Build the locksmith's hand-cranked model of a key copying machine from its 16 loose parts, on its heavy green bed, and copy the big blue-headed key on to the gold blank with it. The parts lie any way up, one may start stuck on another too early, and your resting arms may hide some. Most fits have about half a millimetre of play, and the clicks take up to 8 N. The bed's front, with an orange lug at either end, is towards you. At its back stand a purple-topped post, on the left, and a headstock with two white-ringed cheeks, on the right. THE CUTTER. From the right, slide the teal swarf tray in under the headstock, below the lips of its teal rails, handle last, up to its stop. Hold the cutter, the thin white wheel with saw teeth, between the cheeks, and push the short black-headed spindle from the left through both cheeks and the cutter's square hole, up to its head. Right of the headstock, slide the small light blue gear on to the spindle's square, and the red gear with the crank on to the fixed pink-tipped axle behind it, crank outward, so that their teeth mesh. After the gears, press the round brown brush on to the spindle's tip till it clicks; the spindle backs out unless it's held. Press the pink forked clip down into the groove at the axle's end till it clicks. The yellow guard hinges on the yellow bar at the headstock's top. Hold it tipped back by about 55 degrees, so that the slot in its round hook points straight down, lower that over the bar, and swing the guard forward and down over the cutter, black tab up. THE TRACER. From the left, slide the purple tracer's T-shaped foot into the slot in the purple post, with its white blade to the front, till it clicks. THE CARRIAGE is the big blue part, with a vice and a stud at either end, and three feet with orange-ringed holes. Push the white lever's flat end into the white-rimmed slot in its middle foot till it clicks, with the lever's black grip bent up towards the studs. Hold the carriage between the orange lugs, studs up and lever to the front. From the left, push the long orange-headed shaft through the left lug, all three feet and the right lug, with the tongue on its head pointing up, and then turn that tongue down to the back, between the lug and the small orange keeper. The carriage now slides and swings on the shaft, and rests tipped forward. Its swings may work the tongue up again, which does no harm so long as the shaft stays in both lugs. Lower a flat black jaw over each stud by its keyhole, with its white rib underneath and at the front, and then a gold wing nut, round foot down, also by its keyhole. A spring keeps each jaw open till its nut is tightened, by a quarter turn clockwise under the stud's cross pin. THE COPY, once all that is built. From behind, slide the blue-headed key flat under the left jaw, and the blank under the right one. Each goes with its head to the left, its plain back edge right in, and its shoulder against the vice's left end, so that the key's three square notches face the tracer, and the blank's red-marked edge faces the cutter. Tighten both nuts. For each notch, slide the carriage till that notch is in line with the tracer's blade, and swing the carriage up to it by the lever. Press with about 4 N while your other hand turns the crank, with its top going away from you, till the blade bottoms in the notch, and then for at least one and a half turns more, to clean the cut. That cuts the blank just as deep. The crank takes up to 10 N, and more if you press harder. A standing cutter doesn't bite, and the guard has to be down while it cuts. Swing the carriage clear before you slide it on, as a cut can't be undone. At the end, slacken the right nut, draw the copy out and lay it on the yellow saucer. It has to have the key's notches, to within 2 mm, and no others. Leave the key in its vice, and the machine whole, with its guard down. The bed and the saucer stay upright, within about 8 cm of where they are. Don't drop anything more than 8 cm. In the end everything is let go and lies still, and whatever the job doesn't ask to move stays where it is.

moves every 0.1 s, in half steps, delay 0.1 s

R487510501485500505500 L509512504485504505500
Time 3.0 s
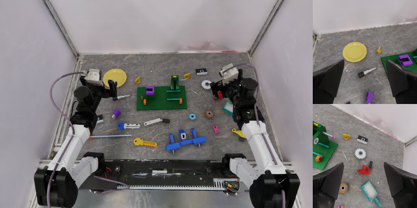C561 R565680381474526593590472533087 L433678383518512598598501482087

R473520502470500509500 L517522505471508507500
R464522502456502512500 L524526506459510511500
R459518500453504513500 L528514505455512514500
R460518492450506511500 L528508496457514514500
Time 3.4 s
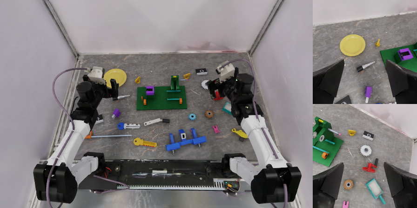C561 R560682382471537588590479538087 L435682384519526595598500480087

R461524484449508509500 L524516489454514515500
R464526478447508506500 L522520479452514516500
R466526473448510504500 L522518473452516516500
R479520474460510503500 L516510477464514513500
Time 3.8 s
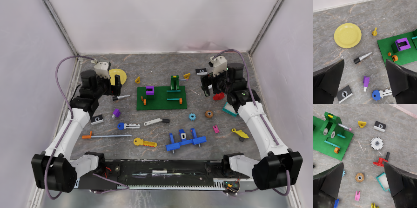C561 R553684381470555578591491541087 L438684384522547585597501475087

R483516473465510500500 L514506473469512511500
R485514474468508499500 L512504472475512509500
R483508478470508498500 L515498476477512508500
R484504482475506498500 L514492482482512507500
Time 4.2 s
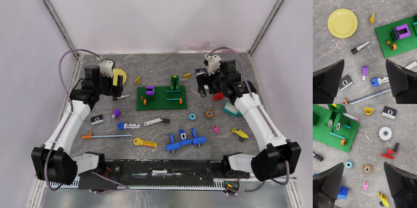C561 R550687378472568568592498539087 L440687381523562576596501471087

R494504484483506499500 L514490482480512507500
R500500489489506500500 L515488480480512507500
R503498493496504500500 L516486478480512507500
R501494498 L516488478481512505500
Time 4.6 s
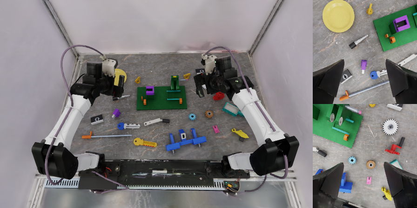C561 R548688376473574562592501538087 L441687379523570568595501468087

R500492500 L511488483487510505500
R501492503 L509490489492508503500
R501492503 L508488492497508501500
R499492502 L508484497500506500500
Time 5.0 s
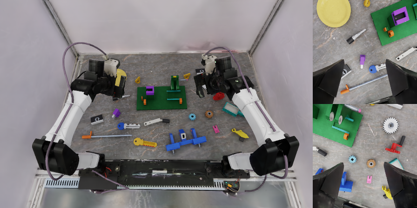C561 R548688376474574562593501538087 L442688377523575562594500465087

R499496502 L508482501503506499500
L507480503503506499500
L507482503503506499500
L507488503
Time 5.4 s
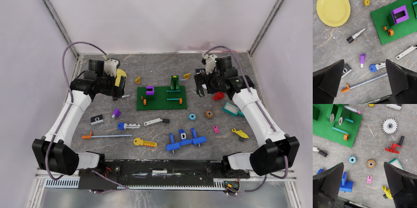C561 R548687376474574562593501537087 L442687376523575562593501464087

L506498501
L505502498
L501502498
hold
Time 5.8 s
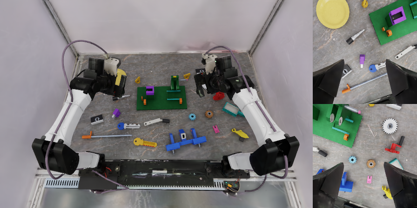C561 R548687376474574562593501537087 L443686376524575561593501462087

hold
hold
R520514500496494494460
R539528501492488488460
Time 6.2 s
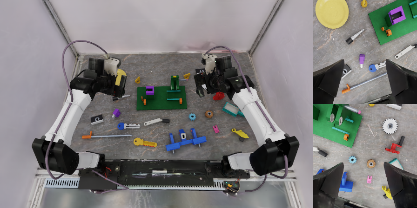C561 R548687376474574562593501537082 L443686376525575561592500462087

R562542502488480482460
R580552501485474479483
R564544497487474484487
R560544491487470486500
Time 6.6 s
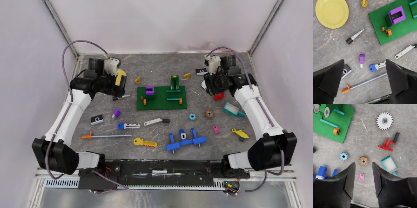C561 R557693377478579557591497541035 L443686376525575561592500462087

R561546489486466487500
R568550488486464487500
R576556485485462489500
R573554481485460494500
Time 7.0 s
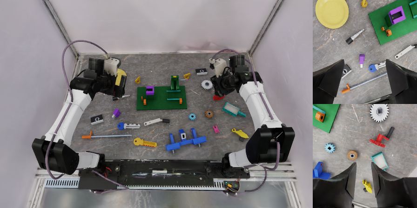C561 R567699377478584550586493550032 L443686376525575561592500462087

R568552477486460496500
R568554472487460501500
R566552467490458504500
R564548466492458508500
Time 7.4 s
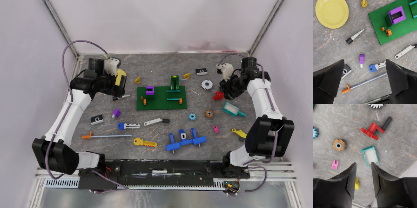C561 R580706376475588541579494561032 L443686376525575561592500462087

R562548461495460511500
R559550458497460516500
R554548455498460519500
R548546453502462520500
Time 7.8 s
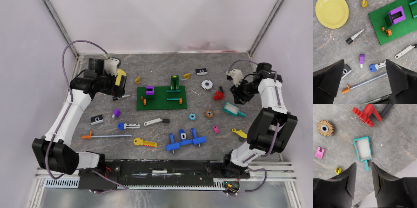C561 R593712372469588535571497570032 L443686376525575561592500462087

R537540455506464522500
R525530461510468522500
R509520469508474521500
R498522473507480518500
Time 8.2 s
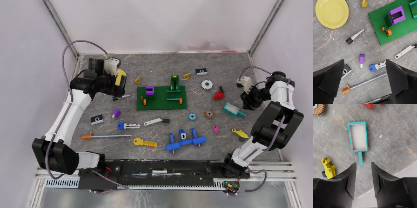C561 R604718368461586533562498578032 L443686376525575561592500462087

R492522477506484518500
R492522479506488518500
R492524477504492517500
R486528477502494516500
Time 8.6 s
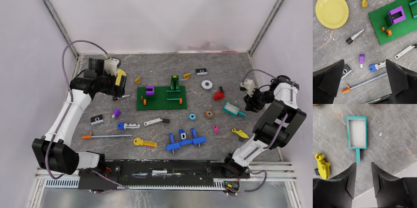C561 R607720367457584533558497582032 L443686376525575561592500462087

R482528477500496515500
R482528481500496515500
R483528484501498513500
R484524487501498513500
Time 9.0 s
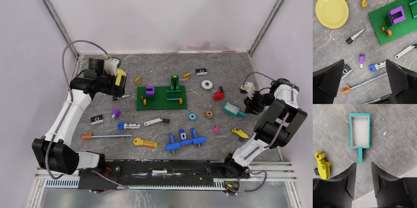C561 R606723366455584532556499583032 L443686376525575561592500462087

R484518487501498513500
R484512487501498513500
R484510487501498513500
R484508487502500512500
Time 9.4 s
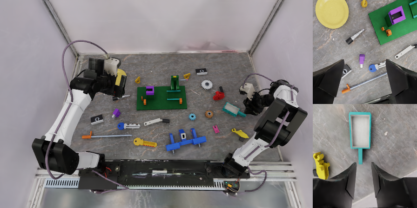C561 R606725365455584531556499583032 L443686376525575561592500462087

R484506487502500512500
R486506487500500511500
R490502493501498507500
R493500497
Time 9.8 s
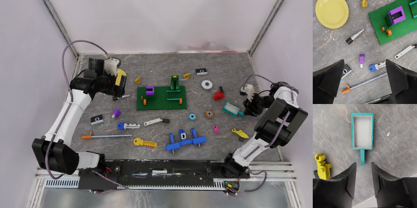C561 R606726365452582532556500583032 L443686376525575561592500462087

R493500497
R495502496
R497500497
R500500496
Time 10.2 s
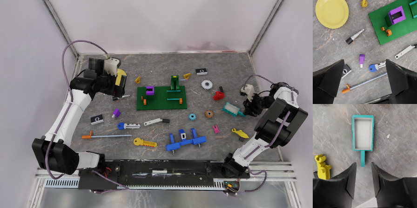C561 R605726365451581533555500583032 L443686376525575561592500462087

R498500495
R500500496
hold
hold
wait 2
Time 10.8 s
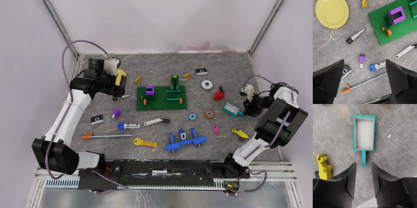C561 R605726364450581532555501583032 L443686376525575561592500462087

hold
R503518499498502499500
R503532497498504499500
R506542496
R510534502501506498500
R514528508504506495500
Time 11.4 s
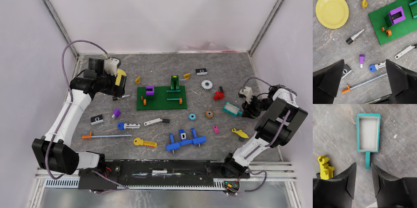C561 R603730362449580531556504583032 L443686376525575561592500462087

R515522511505504493500
R514524508504504495500
R514518508503504497500
R514520508
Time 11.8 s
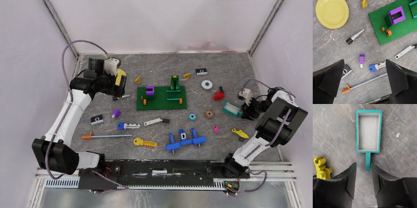C561 R604733362450580532556503583032 L443686376525575561592500462087

R512520507
R510522507
R510520507
R509514508
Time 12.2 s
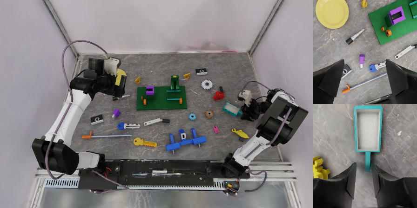C561 R604735362450580532557503582032 L443686376525575561592500462087

R509508508
R507506509
R508504508
R508504508
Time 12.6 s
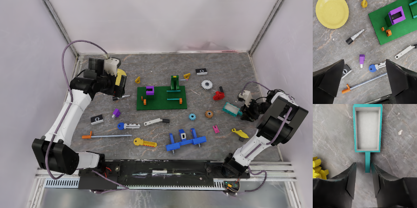C561 R605736362450580532557503582032 L443686376525575561592500462087

R506504507
R505504504
hold
hold
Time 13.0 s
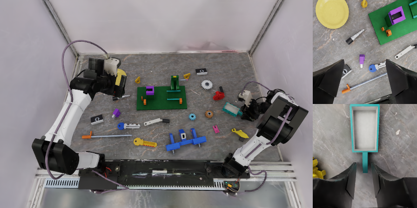C561 R606736363451581533557501582032 L443686376525575561592500462087

hold
hold
R499500497498500499468
R499500497498500499468
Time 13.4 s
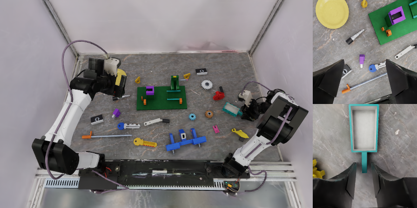C561 R606737363451581534557500582027 L443686376525575561592500462087

R499500497498500499479
R499500497498500499492
R499500497498500499492
R499500497498500499492
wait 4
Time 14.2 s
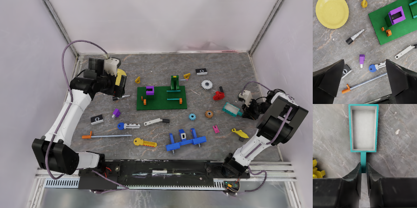C561 R606737363451581534558501582010 L443686376525575561592500462087

R496476494497500501491 L516508513507512505483
R493454491497500503491 L531514524512526512483
R487426499495498502491 L541522531517536516487
R486400512497496501491 L550530530516540520500
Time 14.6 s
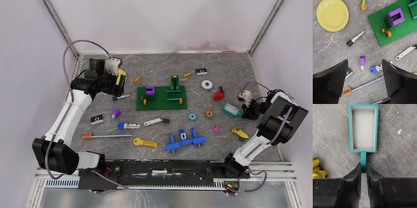C561 R605736362450581531558504582010 L445686378526573563591503458070

R488392523503494499491 L544532530514536519500
R478392532504488500491 L543530527513532516500
R464400533503484503491 L539528525513532516500
R458400537501482503491 L542528524513532516500
